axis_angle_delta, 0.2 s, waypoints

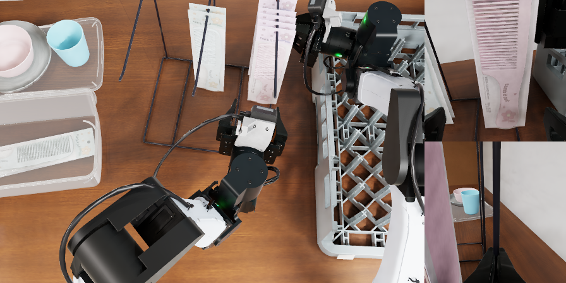R 543 -125 172, 35 93 0, 93 -35 3, 4. L 389 -77 130, 96 -24 -12, -25 -97 -4, 76. Camera 32 25 892, 36 -2 -93, -5 -100 0

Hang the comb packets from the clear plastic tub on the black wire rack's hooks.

right position: 0.0 0.0 0.1; rotation: -0.08 -0.85 0.51 0.4; gripper: 0.0
left position: -4.3 4.2 2.5; rotation: -0.80 -0.50 0.34 3.2; gripper: 7.6
